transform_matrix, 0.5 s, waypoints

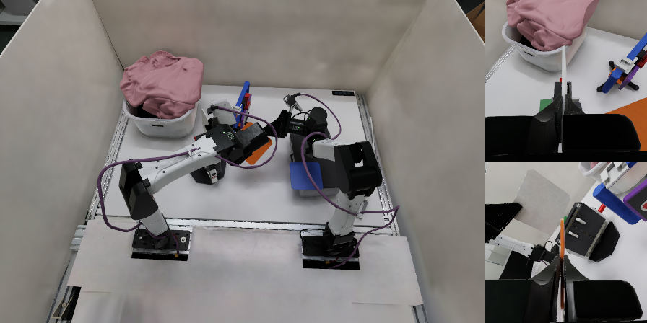R 364 -42 214, 15 99 4, 57 -6 -82, 4. L 302 128 299, 85 47 -25, 47 -88 -6, 4. Camera -200 26 988, 49 0 -87, 4 -100 2
right matrix: 0.808 0.570 0.152 0.364 -0.145 -0.057 0.988 -0.042 0.571 -0.820 0.037 0.214; gripper: 0.004
left matrix: 0.246 0.473 0.846 0.302 0.068 -0.879 0.472 0.128 0.967 -0.058 -0.249 0.299; gripper: 0.004

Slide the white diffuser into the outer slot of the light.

right matrix: 0.811 0.565 0.153 0.364 -0.142 -0.064 0.988 -0.042 0.567 -0.823 0.028 0.214; gripper: 0.000
left matrix: 0.257 0.476 0.841 0.301 0.054 -0.876 0.479 0.122 0.965 -0.078 -0.251 0.280; gripper: 0.000
